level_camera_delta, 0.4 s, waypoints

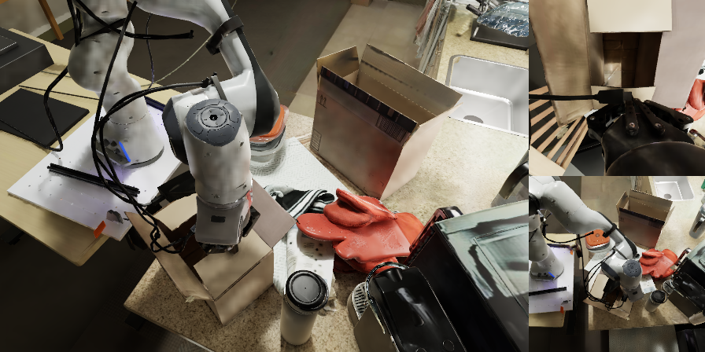R -64 625 332, -1 100 2, 76 0 65, 0. Camera 845, 0 77 64, 100 0 0

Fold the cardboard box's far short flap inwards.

R500508492497499499501
